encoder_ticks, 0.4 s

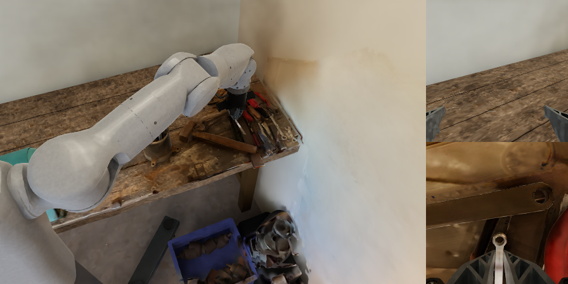R joints -164 26 98 -38 82 32 56, 308 -671 23, -1 -3 -100, 8 -100 3, 6. L joints 155 -46 -161 -92 -58 4 -71, 260 499 221, 84 -48 -26, -50 -87 -1, 83. Camera -357 -321 846, 57 -22 -79, -37 -93 0
186,2348,3161,1613,2986,2412,2685,6,3814,1530,218,1006,1387,2090,1236,83

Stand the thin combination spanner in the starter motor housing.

281,2304,3141,1552,2964,2401,2647,0,3814,1530,218,1006,1387,2090,1236,83
